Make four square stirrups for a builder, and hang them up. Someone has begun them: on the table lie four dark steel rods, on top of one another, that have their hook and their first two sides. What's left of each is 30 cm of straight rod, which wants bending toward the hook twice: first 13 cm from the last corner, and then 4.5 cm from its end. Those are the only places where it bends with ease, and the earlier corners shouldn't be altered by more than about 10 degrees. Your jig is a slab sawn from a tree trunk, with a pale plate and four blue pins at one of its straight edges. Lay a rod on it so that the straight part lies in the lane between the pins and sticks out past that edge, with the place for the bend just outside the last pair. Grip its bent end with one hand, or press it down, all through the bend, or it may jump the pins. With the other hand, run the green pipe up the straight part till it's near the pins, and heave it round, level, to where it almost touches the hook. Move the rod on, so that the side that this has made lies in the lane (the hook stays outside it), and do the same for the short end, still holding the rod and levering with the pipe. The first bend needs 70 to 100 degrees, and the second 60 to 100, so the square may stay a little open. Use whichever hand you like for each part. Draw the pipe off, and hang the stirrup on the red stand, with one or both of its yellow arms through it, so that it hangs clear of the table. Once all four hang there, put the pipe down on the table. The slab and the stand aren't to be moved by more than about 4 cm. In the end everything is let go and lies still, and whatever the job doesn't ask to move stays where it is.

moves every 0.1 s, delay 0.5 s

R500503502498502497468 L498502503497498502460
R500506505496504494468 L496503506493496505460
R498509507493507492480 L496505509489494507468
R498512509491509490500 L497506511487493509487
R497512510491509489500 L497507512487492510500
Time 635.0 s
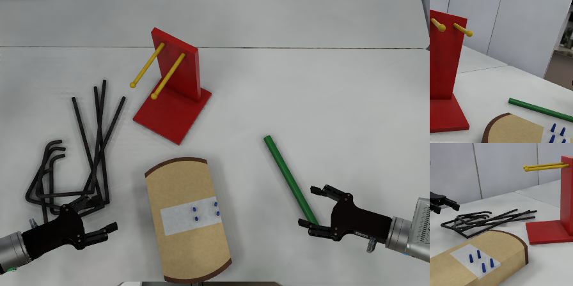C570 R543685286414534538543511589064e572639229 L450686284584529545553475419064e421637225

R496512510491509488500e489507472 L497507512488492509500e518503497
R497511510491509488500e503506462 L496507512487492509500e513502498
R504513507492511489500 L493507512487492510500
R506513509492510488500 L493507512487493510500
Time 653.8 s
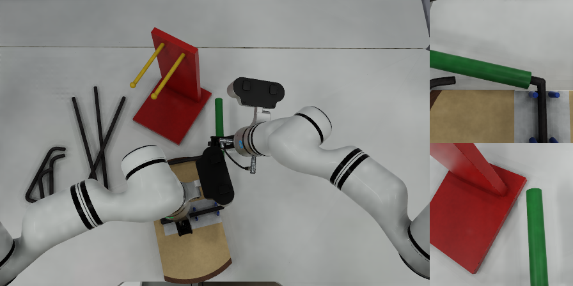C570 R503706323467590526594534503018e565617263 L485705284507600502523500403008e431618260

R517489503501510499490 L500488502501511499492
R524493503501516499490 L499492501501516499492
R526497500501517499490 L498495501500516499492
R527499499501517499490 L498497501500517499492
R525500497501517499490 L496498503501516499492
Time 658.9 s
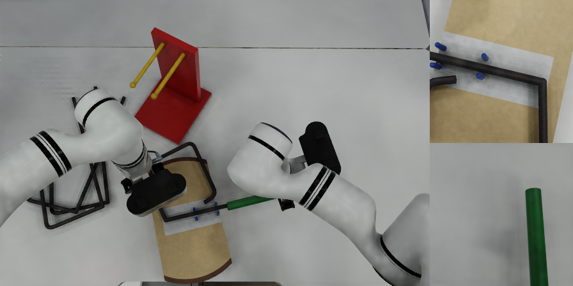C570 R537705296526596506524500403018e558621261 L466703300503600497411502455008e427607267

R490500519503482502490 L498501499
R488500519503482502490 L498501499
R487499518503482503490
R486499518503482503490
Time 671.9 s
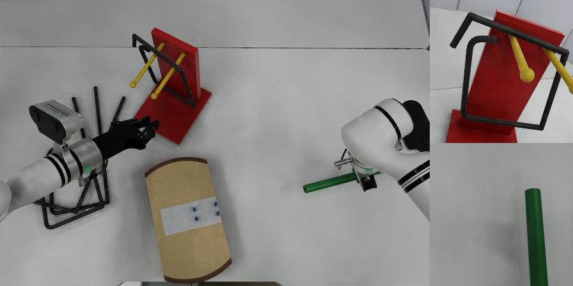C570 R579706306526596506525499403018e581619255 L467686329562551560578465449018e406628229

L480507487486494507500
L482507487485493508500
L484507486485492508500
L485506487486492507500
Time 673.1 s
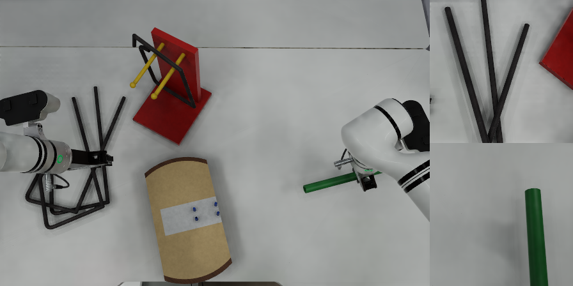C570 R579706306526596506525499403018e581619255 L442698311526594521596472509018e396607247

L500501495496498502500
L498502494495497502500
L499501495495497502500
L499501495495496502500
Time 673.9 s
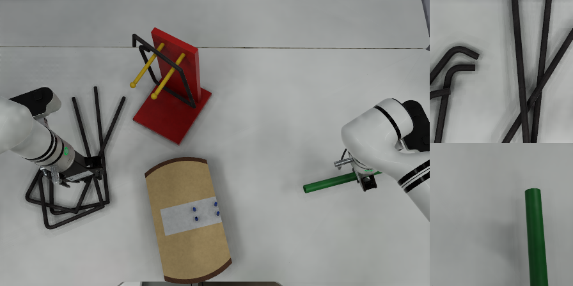C570 R579706306526596506525499403018e581619255 L436701304511599501595489530018e405606257

hold
hold
hold
hold
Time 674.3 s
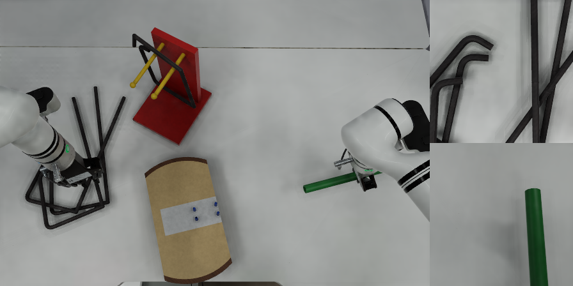C570 R579706306526596506525499403018e581619255 L435702302509599495593494536018e408605259

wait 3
L501508500
L502515499499500500500
L502516499
L502512501
L501510501
L501508501
L500507501
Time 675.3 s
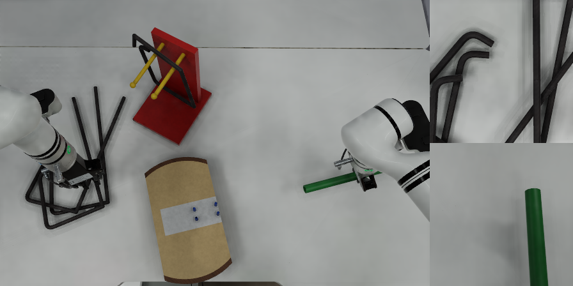C570 R579706306526596506525499403018e581619255 L435704302509599493593494536018e409606260

L500507501
L500506501
L500506501
L500505501
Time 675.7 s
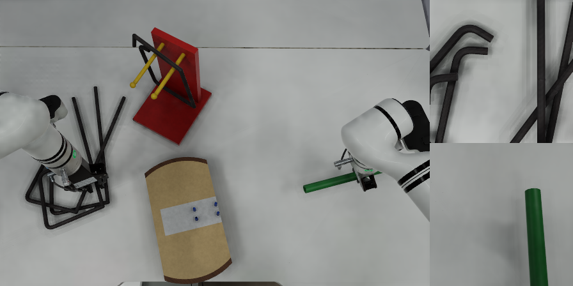C570 R579706306526596506525499403018e581619255 L436709301509599493593494536018e412608260

L500503501
L500501502
L499501502
hold
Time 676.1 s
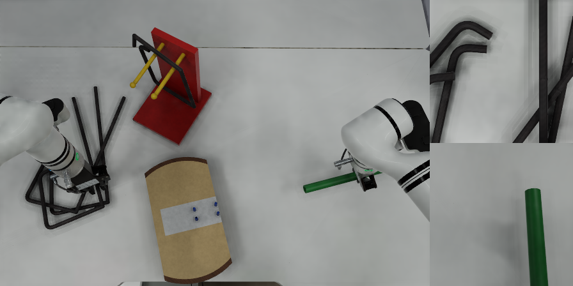C570 R579706306526596506525499403018e581619255 L436711301509599493593494536018e413610260

hold
hold
hold
hold
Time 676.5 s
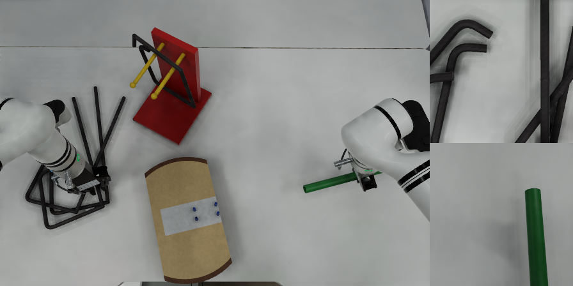C570 R579706306526596506525499403018e581619255 L437712301509599493593494536018e414610260

hold
L500500500500500501481
L500500500500500501481
L500499500499501500492
L500499500499500500492
L501499500500499500492
L501500499
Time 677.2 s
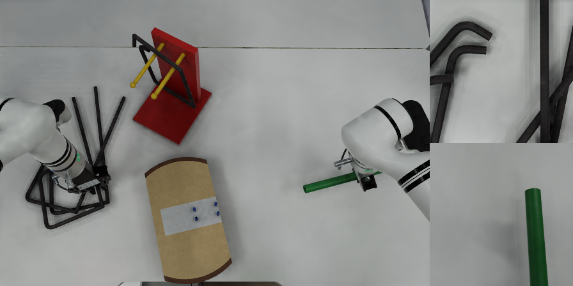C570 R579706306526596506525499403018e581619255 L436713301508599493593495536013e414610260

L497501499
L500491496
L505481491
L508480487500507500492
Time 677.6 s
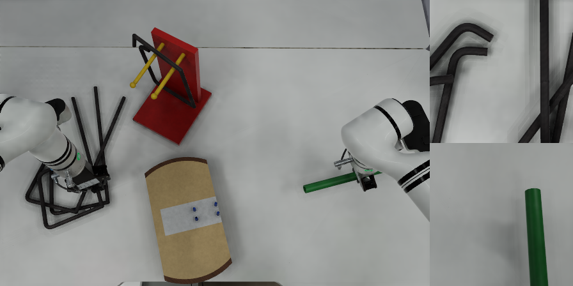C570 R579706306526596506525499403018e581619255 L437712301508599493593495536008e414610260

L507484485501513500492
L509490487501516500492
L508495488501518501492
L509497489501519501492
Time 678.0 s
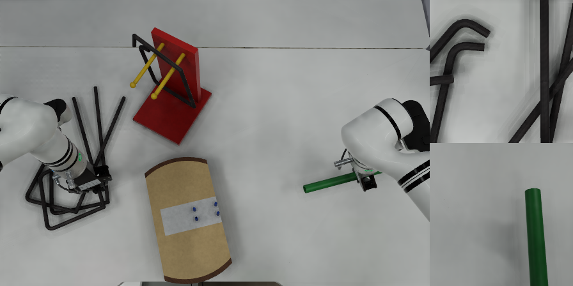C570 R579706306526596506525499403018e581619255 L438710300508599493593495536008e412609260

L511497490501519500492
L512497491502519500492
L514496492502520500492e503504499
L516496493501520500492e506505501
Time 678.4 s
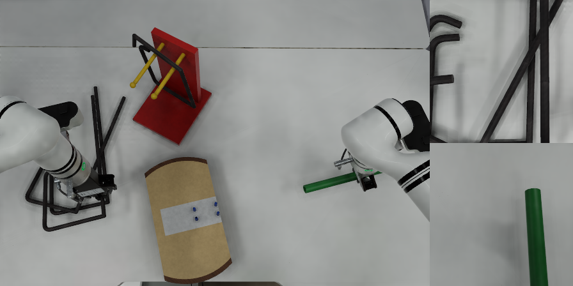C570 R579706306526596506525499403018e581619255 L442704295507599493598494518008e408607258

L518497492501519500492
L520497493502520500492
L521497495502520500492
L522496496501519499492
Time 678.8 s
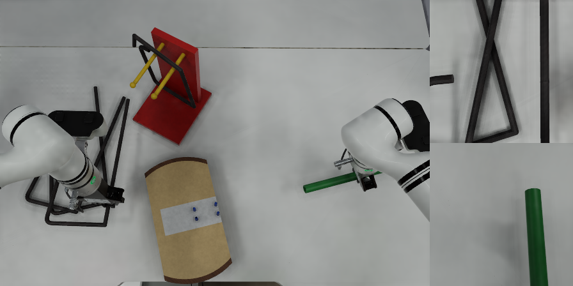C570 R579706306526596506525499403018e581619255 L447703290504600493599495485008e408607258

L523496496501520499492
L524496495501520500492
L526496495502520500492
L526496498502520500492
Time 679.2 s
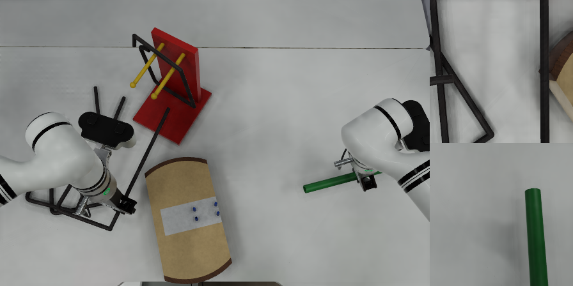C570 R579706306526596506525499403018e581619255 L454702287502600494590496458008e412608260

L526497498501520500492e520504506
L527497498501519499492e520504505
L527497496502519499492
L525496497502518500492
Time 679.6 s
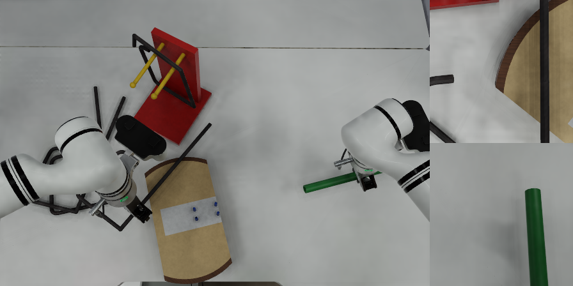C570 R579706306526596506525499403018e581619255 L462701286501600495577496436008e417608263

L522497498501516500492
L518498499501512500492
L511499498500506499492
L509498498500506499492
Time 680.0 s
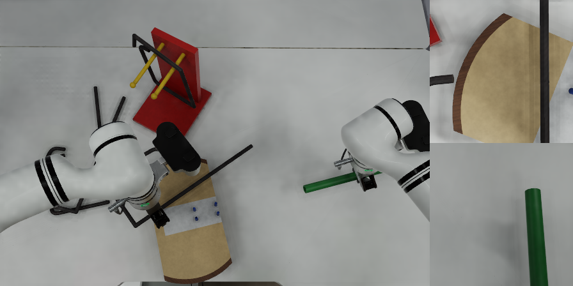C570 R579706306526596506525499403018e581619255 L471700285500600497556497417008e424608265

L509498499501506500492
L510499498501506500492
L508499499500506500492
L507499500500505499492
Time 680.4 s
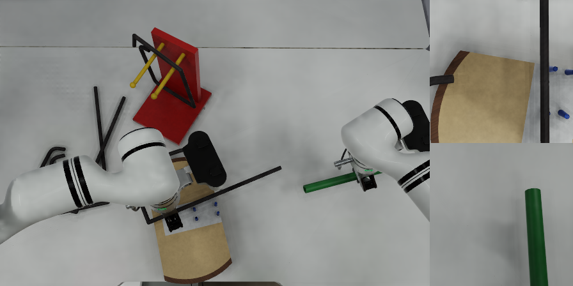C570 R579706306526596506525499403018e581619255 L479699284499600498537499407008e431607267

L509499499500505499492
L509499498500505499492
L508499498500503499492
L504499498
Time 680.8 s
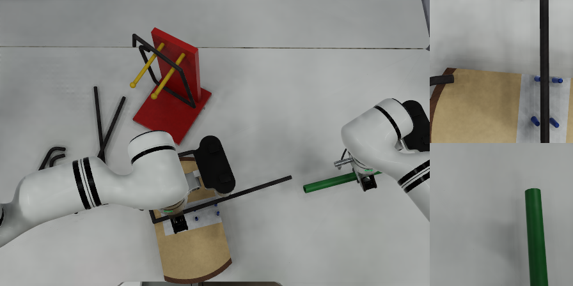C570 R579706306526596506525499403018e581619255 L481698284499600499530499405008e433607268

L503499499
L502499499
L502500499
L502500499
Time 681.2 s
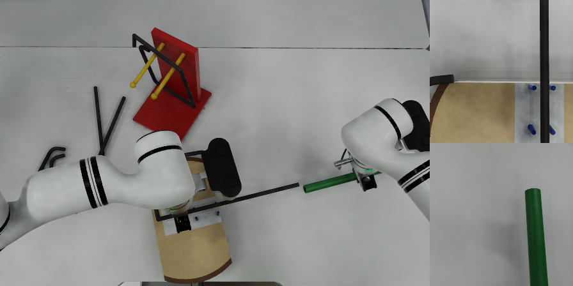C570 R579706306526596506525499403018e581619255 L484698284499600499524499403008e434606268

L502500499
L502500499
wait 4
R500499500501501500490 L501506500
L501510500
R501499499500502500490 L500511501
L499507501
L499506500
L499507501
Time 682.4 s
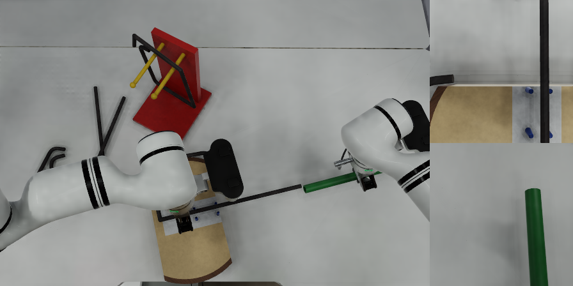C570 R579706306526596506524499403018e581619255 L485698284500600499523499403008e435607268

L499507501
L499506501
L498506500
L498506500
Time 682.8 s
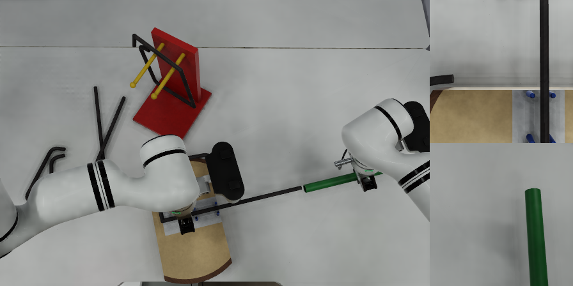C570 R579705306526596506523499403018e582619255 L485702284500600499523499403008e436608268

L498505500
L499503501
L498502501
L498501501
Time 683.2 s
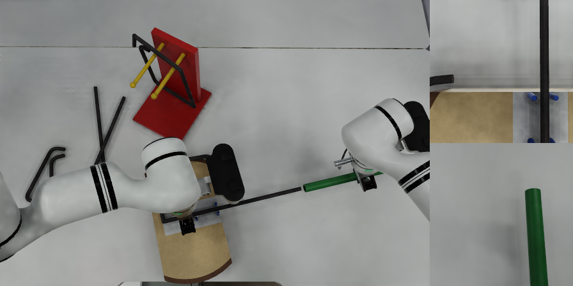C570 R579705306526596506523500403018e582619255 L486704284500600499523499403008e437609267

L499501501
hold
L498501501
hold
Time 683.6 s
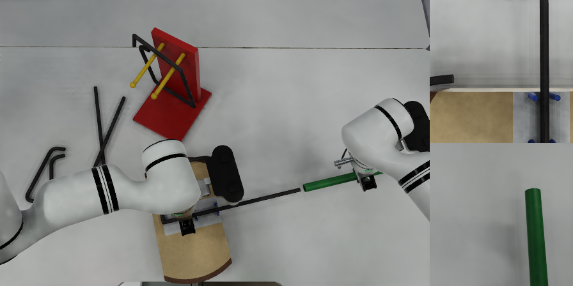C570 R579705306526596506523500403018e581619255 L485705284500600499523499403008e437610267

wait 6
R498500500
R497500499
R494500498
R492501497
R489501496
R488501496
R477501494 L499501501
R468501492 L498501502
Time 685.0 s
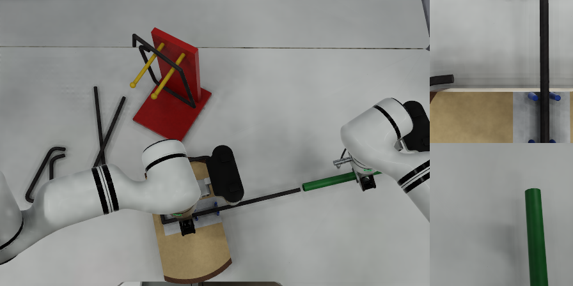C570 R578705306526596506522500402018e581619255 L485705284500600499523499403008e437610267

R462501492 L498501502
R464501492 L498501502
R463501492 L498501503
R462500492e475508500 L498501503
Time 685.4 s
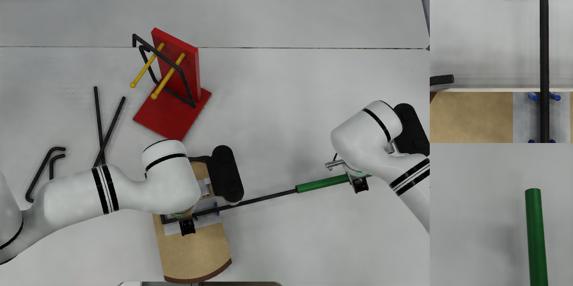C570 R573705304527596506521500402018e578620256 L485705284500600499523499403008e437610267

R462500493500497501490e475507500 L498501503
R462501493501497501490 L498501503
R468501495 L498501503
R477501506503491501490 L498501503
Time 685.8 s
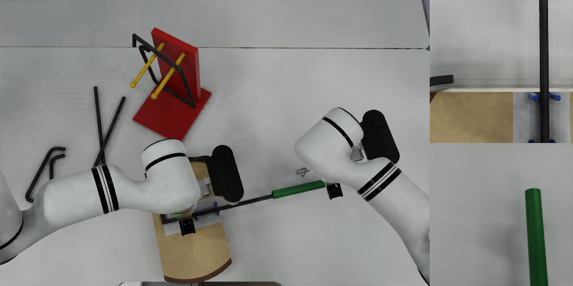C570 R560705302527596506521500402018e572622257 L485705284500600499523499403008e437610267

R485501518506484502490 L498501503
R487500523508482503490 L498501503
R489500523508483503490 L498501503e497496502
R488501522508483504490e517497499 L498501503e497495502
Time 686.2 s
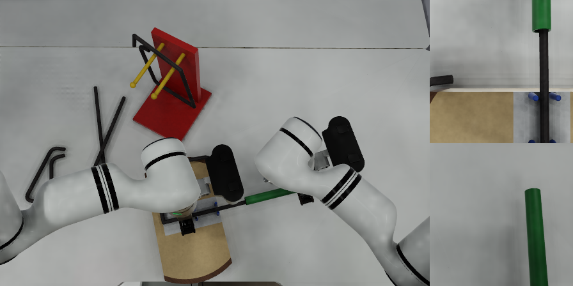C570 R545705299526596507524501403018e563624257 L485705284500600498523498403008e437610267

R487501522507483505490e518497499 L498501503
R486500521506483506490 L498501503
R485500520507483506490 L498501503
R483500518506483506490 L498501503
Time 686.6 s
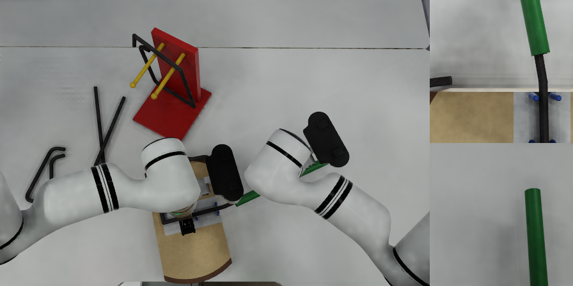C570 R539705305521596519544509411018e563624257 L485705284500600498523498403008e437610267

R482500517506483506490 L498501503
R480500516505483507490 L498501503
R479500514504483507490 L498501502
R478500513502482504490 L498501502
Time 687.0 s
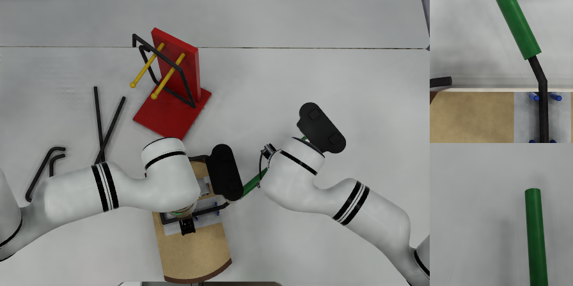C570 R533705314507594532564520426018e570623256 L485705284500600498524498403008e437609267

R476500512501482502490 L498501503
R474499510501481501490e488495509 L498501503
R474499509501481501490e485496509 L498501502
R474499506500483501490 L498501502
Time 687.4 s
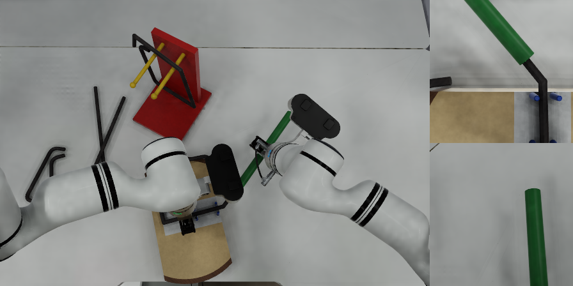C570 R526705320490592539579531447018e574623255 L485705284500600498524498403009e437609267

R478499504500486501490 L498501503
R481499503500489501490 L498501503
R487499501500494501490 L498501502
R488499500500495501490 L498501502
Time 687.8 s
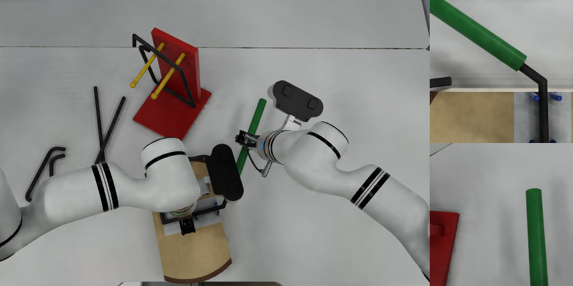C570 R517705325478591535590533471018e572620258 L485705284500600498524498403009e437609267

R487499500500493501490 L498501503
R487499500500494501490 L498501503
R489499500500495501490 L498501502
R490499499500496501490 L498501502
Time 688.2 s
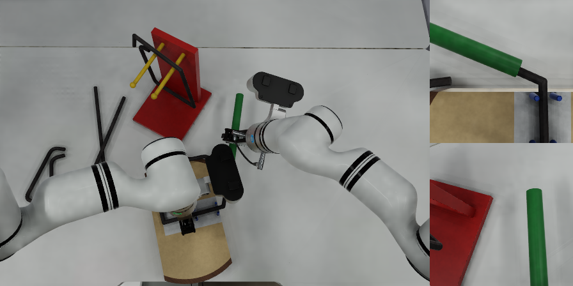C570 R510705327472591530593533487018e567618262 L485705284500600498524498403009e437609267

R490499499500496501490 L498501503
R490499499500496501490 L498501503
R490499500500496501490 L498501502
R491499500500497501490 L498501502
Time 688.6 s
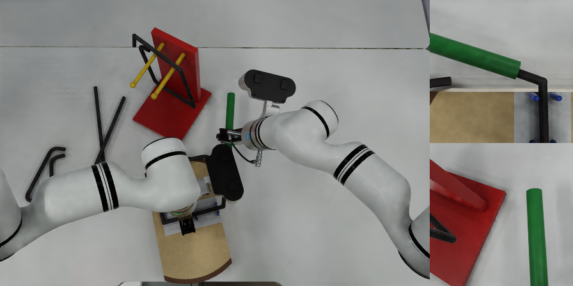C570 R507705327469591528594533495018e565617263 L485705284500600498524498403009e437609267

R494499499 L498501503
R495499499 L498501503
R495499499 L498501502
R495499500 L498501502
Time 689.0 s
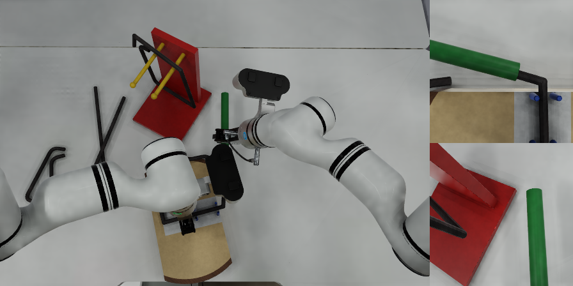C570 R505705327468591526594533501018e563616264 L485705284500600498524498403009e437609267

R495499500 L498501503
R496500499 L498501503
R497500500 L498501502
L498501502
L498501503
L498501503
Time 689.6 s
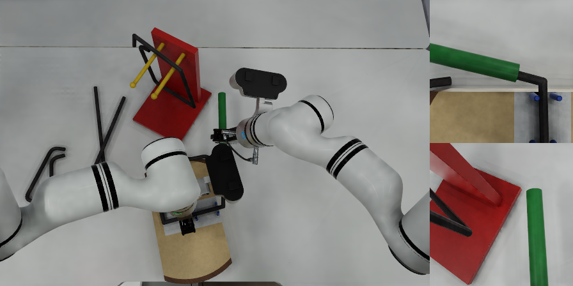C570 R504705327468591526594533502018e562616264 L485705284500600498524498403009e437609267

L498501502
L498501502
L498501503
R502494501500501500490 L499495501
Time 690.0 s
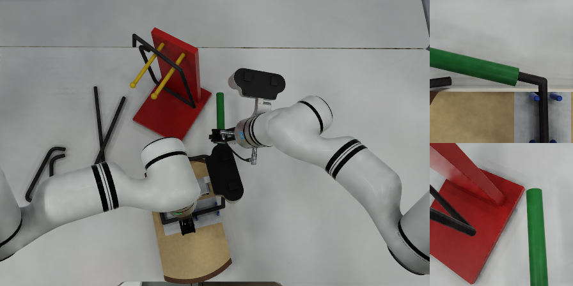C570 R503705327467591526594534502018e562616264 L485705284500600498524498403009e437608267

R504488502501502500490 L500489500502500501492
R508487502501503499490 L501486499501502500492
R512489501500505499490 L501486499500505500492
R520492499500511499490 L499489499500511500492
R527495498500516499490 L497493498500516500492
R529499496500517499490 L496496496499517499492
R528501494500517499490 L495498497500517499492
R527502492500517498490 L494500498500517499492
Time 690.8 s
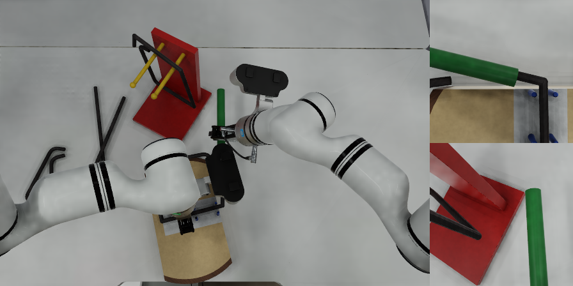C570 R504700327467590527594535499018e565615264 L485702284499600500522500402009e436607268

R527503491500517498490 L494500499499517499492
R525502490501517499490e507516482 L493499500499516500492
R525502488501517499490e505518481 L491499500499516500492e491502498
R523503485498517496490 L489500501500517500492e490502497
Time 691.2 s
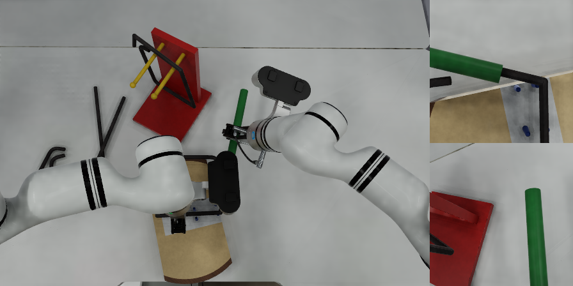C570 R512698325474591533591535477018e572617261 L483699284499600501499501400009e434604269

R522502485496517493490 L489500503500516500492
R519501485495517493490 L488500506500516500492
R517500485495517493490 L488500507500516500492
R517500484495517493490 L487500507499516500492
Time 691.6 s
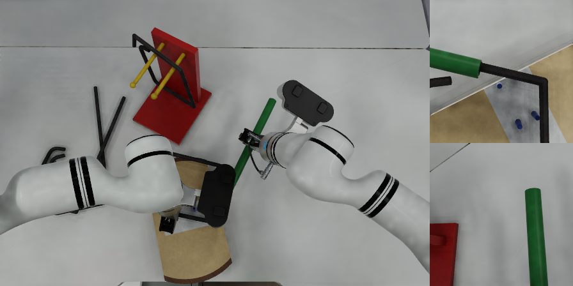C570 R522698321484590540581535452018e575621256 L479699284499600501470500405009e430603269

R516499483495516493490 L488499509499516500492
R514499482494517494490 L488500511499516500492
R513500482494517494490 L488500512500516500492
R509499490497509496490 L492499506500508500492e495501498
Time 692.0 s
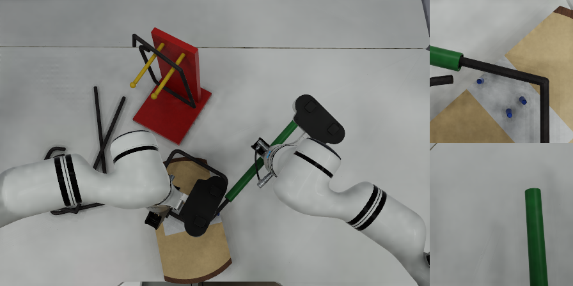C570 R528699314500594535569526433018e572624255 L475699286499600501449501414008e427603269

R508499491497508497490 L494499506499507500492e497502498
R510500488495512497490 L493500509499511500492
R509500488495511496490 L493500508500509500492
R506499494498506497490e498493507 L497499505500504500492
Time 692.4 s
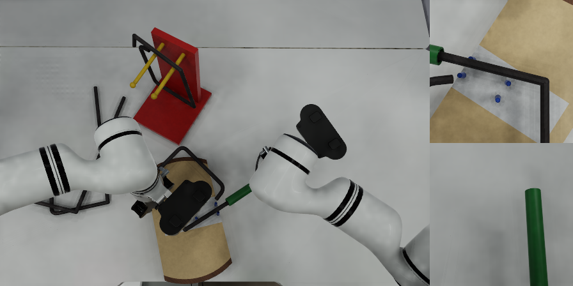C570 R533699307514596525552514416018e565624257 L470699291500600501429500430008e425601269

R506499494498505498490e501493506 L498500505500504500492
R508499495498506498490 L498499506500506500492
R508499495498506497490 L498499505500505500492
R506500495498505497490 L498499504500504500492
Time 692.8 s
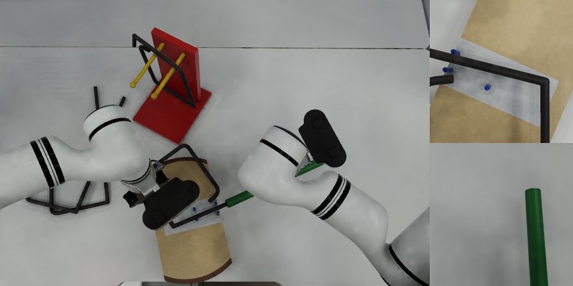C570 R535699301521597515537506408018e561623258 L467699295500600501418500442008e424601269

R506500495498504498490 L498499504500503500492
R507499495499504498490e502494505 L498499504499503500492
R507499495499505498490e502493505 L499499505499504499492
R507499499499504498490 L500499504
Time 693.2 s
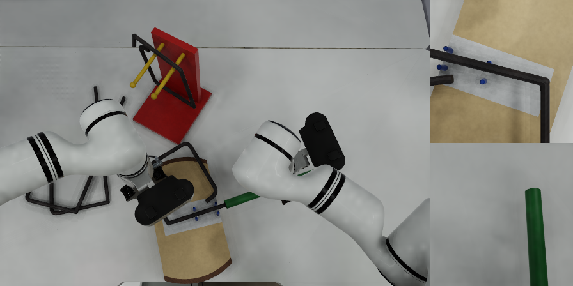C570 R535699299522597511532504405018e560622260 L466699297500600501415500447008e424600269

R507500500499502498490 L501499502
R506499500
R505499500
R506500500
